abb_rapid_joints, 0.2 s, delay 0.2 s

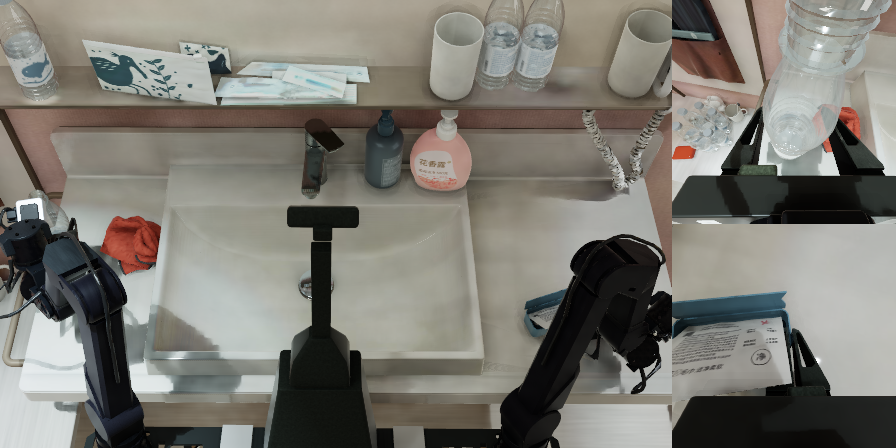R joints -62 103 -17 -33 60 -54, 234 -492 40, 77 14 -63, 19 -98 2, 4. L joints 42 81 -18 -52 -31 2, 321 482 172, 89 18 -42, 20 -98 -1, 63. Camera -498 -22 1404, 56 0 -83, 0 -100 0
T_ROB_R: MoveAbsJ [-62.3,102.8,-17.2,-32.7,59.6,-53.8], vmax, fine, tool0;
T_ROB_R: g_MoveTo 3.9;
T_ROB_L: MoveAbsJ [41.5,81.0,-18.5,-51.5,-30.7,2.4], vmax, fine, tool0;
T_ROB_L: g_MoveTo 62.7;

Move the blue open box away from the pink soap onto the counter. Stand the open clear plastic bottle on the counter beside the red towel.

T_ROB_R: MoveAbsJ [-62.3,104.0,-16.9,-33.4,59.9,-54.0], vmax, fine, tool0;
T_ROB_R: g_MoveTo 21.7;
T_ROB_L: MoveAbsJ [41.3,89.4,-9.1,-68.0,-30.3,2.4], vmax, fine, tool0;
T_ROB_L: g_MoveTo 28.3;
